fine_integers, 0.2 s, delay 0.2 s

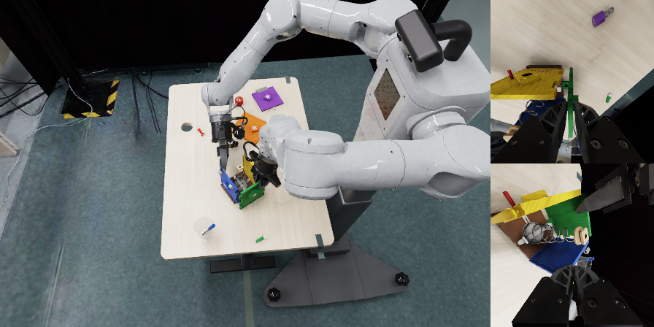R 463 -59 139, 0 82 -57, -1 57 82, 0. L 351 2 117, 23 13 -97, -49 87 0, 8. Camera 428 470 1071, -4 -50 -86, -100 9 0
46310,-5867,13941,-169,27841,14469,0,35079,245,11740,-7392,27892,944,786

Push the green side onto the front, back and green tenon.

46196,-6034,13747,-181,27921,14408,0,35353,-371,11797,-7415,27896,1001,0
